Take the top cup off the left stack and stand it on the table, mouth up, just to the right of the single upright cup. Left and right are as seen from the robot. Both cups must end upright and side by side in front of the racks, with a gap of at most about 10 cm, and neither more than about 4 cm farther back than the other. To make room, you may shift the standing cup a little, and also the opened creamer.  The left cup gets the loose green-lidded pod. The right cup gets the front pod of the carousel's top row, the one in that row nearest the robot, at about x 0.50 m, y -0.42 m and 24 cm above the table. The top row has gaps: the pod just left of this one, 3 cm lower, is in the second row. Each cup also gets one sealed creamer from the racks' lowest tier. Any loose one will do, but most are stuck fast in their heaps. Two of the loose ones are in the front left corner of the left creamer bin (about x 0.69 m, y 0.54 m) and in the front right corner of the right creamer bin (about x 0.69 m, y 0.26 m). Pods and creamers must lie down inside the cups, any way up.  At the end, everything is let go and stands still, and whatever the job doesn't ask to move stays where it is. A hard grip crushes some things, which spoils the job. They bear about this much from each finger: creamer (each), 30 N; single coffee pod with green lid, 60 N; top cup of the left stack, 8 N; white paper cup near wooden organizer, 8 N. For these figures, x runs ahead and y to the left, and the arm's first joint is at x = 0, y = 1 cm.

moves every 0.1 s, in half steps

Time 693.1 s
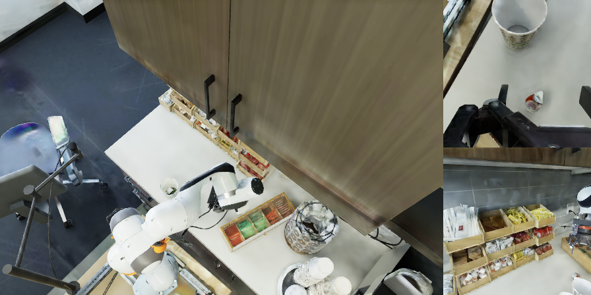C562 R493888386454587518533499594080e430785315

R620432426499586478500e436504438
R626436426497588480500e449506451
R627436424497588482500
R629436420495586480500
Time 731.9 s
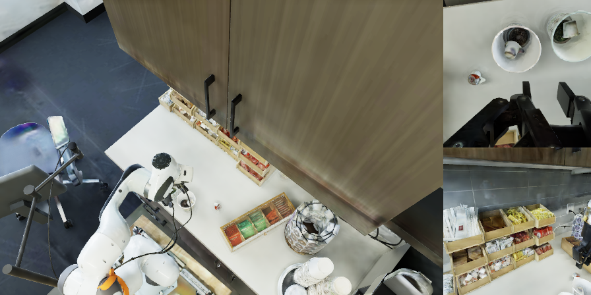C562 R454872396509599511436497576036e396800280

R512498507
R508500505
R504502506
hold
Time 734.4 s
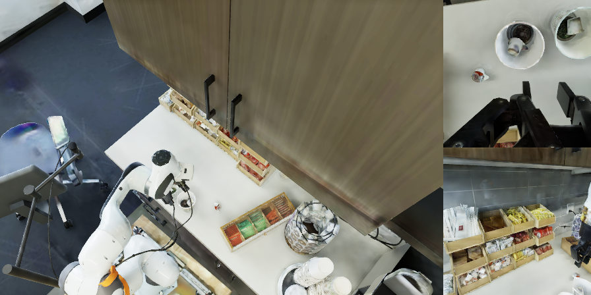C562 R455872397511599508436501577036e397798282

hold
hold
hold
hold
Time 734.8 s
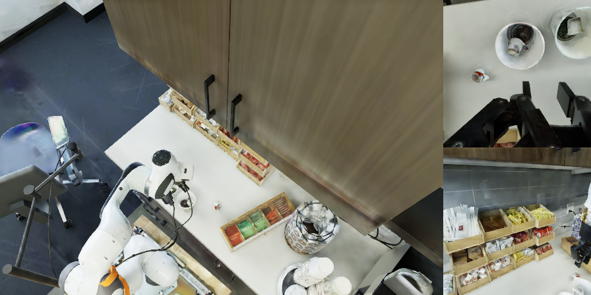C562 R455872397511599508436501577036e397798282

done
